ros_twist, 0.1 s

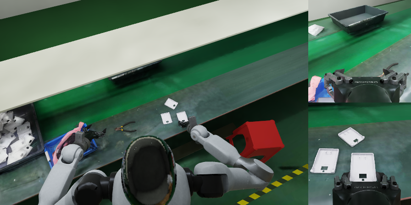R 483 -258 26, 66 11 -74, 19 -98 2, 67. L 412 325 160, 77 -24 -60, -30 -95 0, 102. Camera -89 -10 1281, 51 -3 -86, -6 -100 0

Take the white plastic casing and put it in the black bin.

right_twist: {linear: {x: 0.001, y: 0.000, z: 0.061}, angular: {x: -0.07, y: -0.10, z: 0.21}}
right_gripper: {position: 0.027}
left_twist: {linear: {x: -0.003, y: -0.037, z: 0.005}, angular: {x: 0.09, y: -0.08, z: -0.19}}
left_gripper: {position: 0.102}
